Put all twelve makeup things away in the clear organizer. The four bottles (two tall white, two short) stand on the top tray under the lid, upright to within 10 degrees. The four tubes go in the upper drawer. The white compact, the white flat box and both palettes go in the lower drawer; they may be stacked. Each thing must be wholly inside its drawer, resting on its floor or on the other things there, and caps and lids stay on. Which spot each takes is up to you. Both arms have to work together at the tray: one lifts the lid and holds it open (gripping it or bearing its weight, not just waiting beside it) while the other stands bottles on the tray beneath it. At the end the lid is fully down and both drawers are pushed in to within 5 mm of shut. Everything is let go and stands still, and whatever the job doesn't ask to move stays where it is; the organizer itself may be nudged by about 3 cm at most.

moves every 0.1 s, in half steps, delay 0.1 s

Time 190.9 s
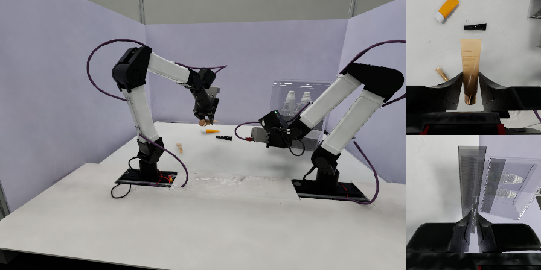C519 R590577466528526592507404525008 L511566492535570562586502449039

R491496485 L576450478504526495490
R491496485 L590452480504530495490
R494496488 L579458484504526495490
R496496492 L582462486504528495490
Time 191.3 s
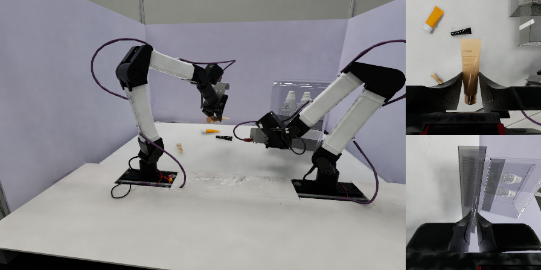C519 R589577464528527592508404526008 L523563489544570556578501437039

R498496496 L586466491504526495490
R500496497 L601464495504528495490
R498496499499500494493 L585466496504524495490
R500496500499500494493 L590466492505526494490
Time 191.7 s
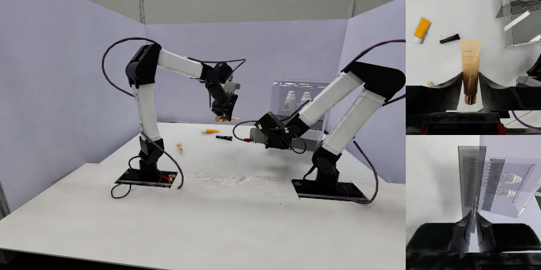C519 R589577464528527592508404526008 L533563489548571551571502430039

R500496500499500494493 L591466495505526494490
R500496500499500494493 L606462498505528491490
R500496500499500494493 L588466501503522492490
R500496500499500494493 L589470494503526492490
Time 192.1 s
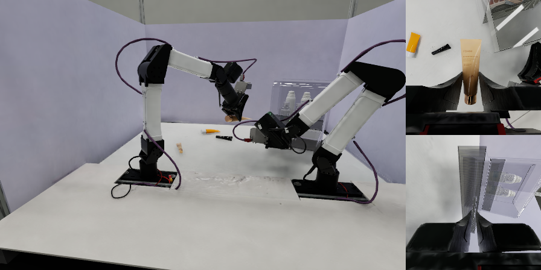C519 R589577464528527592508404526008 L545563489554571545562502422039

R500496500499500494493 L593468492503526492490
R500496500 L607464493505530491490
R500496500 L590466492503526492490
R500496500 L587470487502526494490
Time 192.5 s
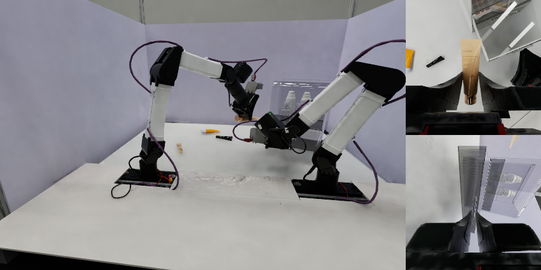C519 R589577464528527592508404526008 L558563489559571538553502415039

R500496500 L587470487502526494490
R500496500 L604466488502530494490
R500496500 L586470489502526494490
R500496500 L585476483501528496490
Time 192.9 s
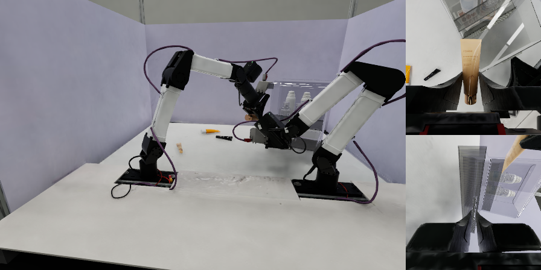C519 R588577464528527592507404526008 L571563490564570532544502410039

R500496500 L580478479500528497490
R501496498 L589470484501528496490
R500496500 L580472482499526494490
R500496500 L559492478500522497490
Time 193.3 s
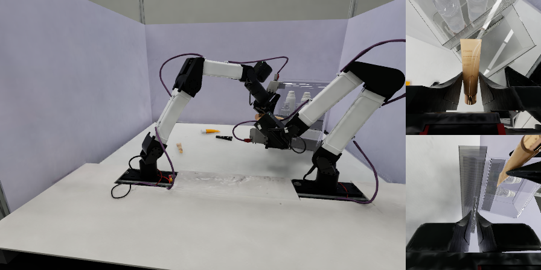C519 R588577464528527592507404527008 L582563491567570525534502406039

R500496500 L540502475498518499490
R500496500 L533502480501514496490
R500496500 L532496485501512493490
R500496500 L531488486502512491490
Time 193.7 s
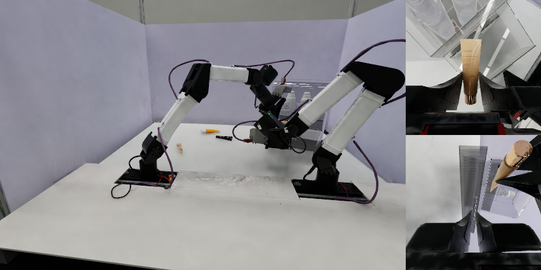C519 R588577464528527592506404527008 L584567490566572522530501405039

R500496500 L534482486503510490490
R502496501 L537480489503510490490
R502496501 L539480490503510487490
R502496501 L541478489503510487490
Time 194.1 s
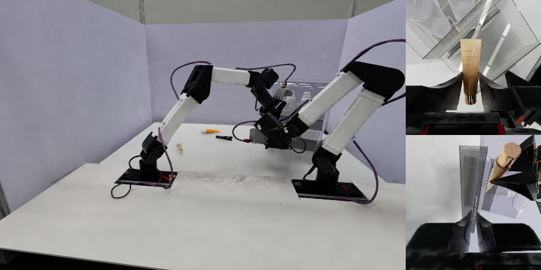C519 R588577464528527592506404527008 L586570490566573520528501404039

R502496501 L534474489503508487490
R502496501 L533468490503508487490
R502496501 L530464491503506487490
L529460490504506485490
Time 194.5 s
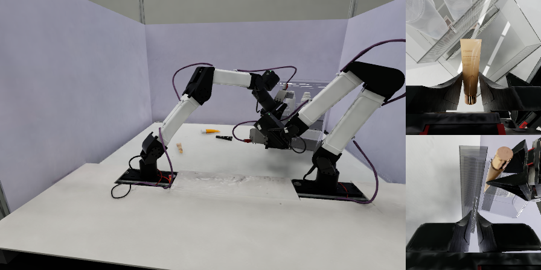C519 R588577464528527592506404527008 L587572490566573518527500404039

L527462488504506488490
L526462490504506488490
L526462490504506488490
L526462490503506487490
L526462490503506487490
L526462490503506487490
L526462490503506487490
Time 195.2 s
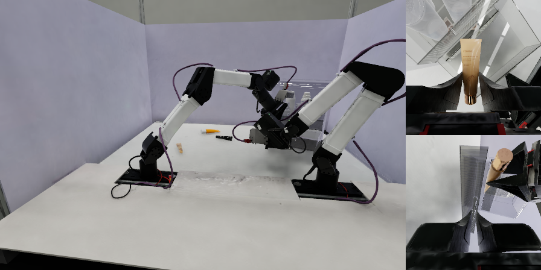C519 R588577464528527592505404527008 L587572489566573518526500403039

L526462490504506488490
L525466491504504488490
L522468492503504490490
L521468493503504490490
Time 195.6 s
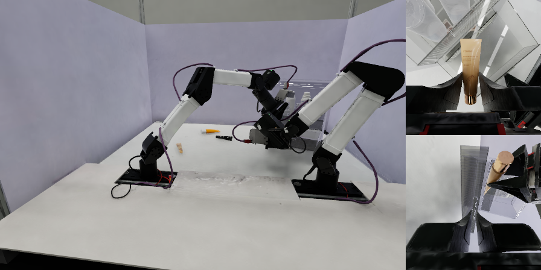C519 R588577464528527592505404527008 L587571489567572518525500403039

L519468495503504490490
L519468495503504490490
L519470495503502490490
L519472495503502490490
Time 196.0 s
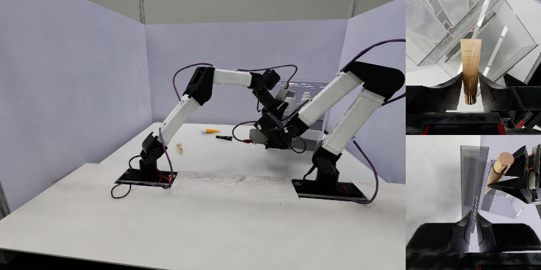C519 R588577464528527592505404527008 L588571489567572517525500403039

L518472496505502491490
L522488492501502488490
L526504487499504489490
L528520484497504488490
L529532482496504489490
L524532483496502489490
L522524485497502490490
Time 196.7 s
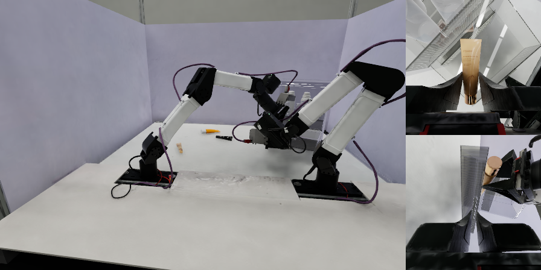C519 R588577464528527592505404527008 L589576488569571516523499403039

L521516486497500490490
L520506488497500490490
L519500489497500490490
L516502487498500493490
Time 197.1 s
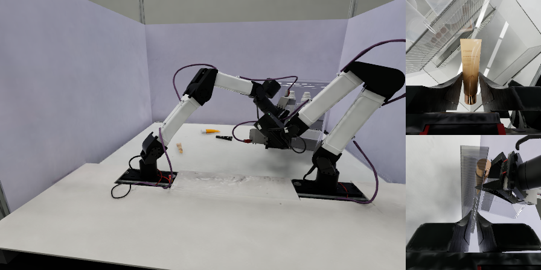C519 R588577464528527592505404527008 L591580488570569516523499403039

L511500486497500495514
L511498486495500496512
L508498486495500496510
L506500487
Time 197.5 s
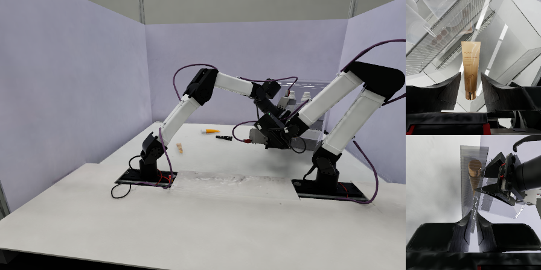C519 R588577464528527592505404527008 L592579488571568516523499403050

L504500485
L504502485
L501466488
L497430490
L473402499496498502520
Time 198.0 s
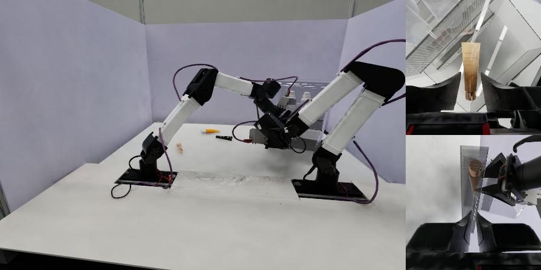C519 R588577464528527592505404527008 L593574488573567517523500403052

L448396505496498502520
L415434504492498507515
L392444511493498505500
L385442516
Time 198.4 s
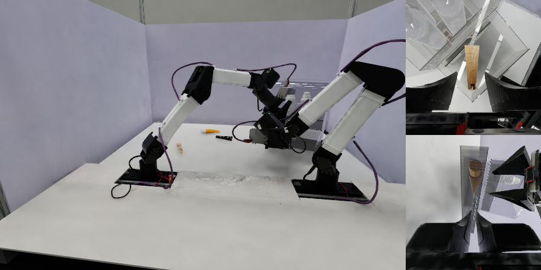C519 R588577464528527592505404527008 L583567490571569516525498403069

L417446508
L431450509501502496500
L433464511501502496500
L416476515
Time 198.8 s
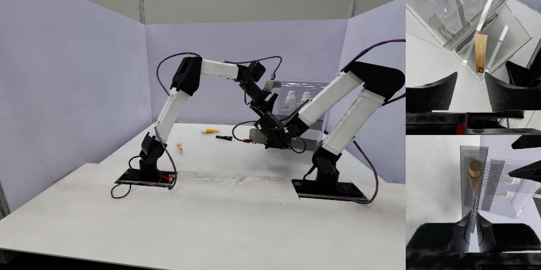C519 R588577464528527592505404527008 L572563493571569517526497403069

L432474515
L435460525503500492500
L435460525505502491500
L423470526503504492500
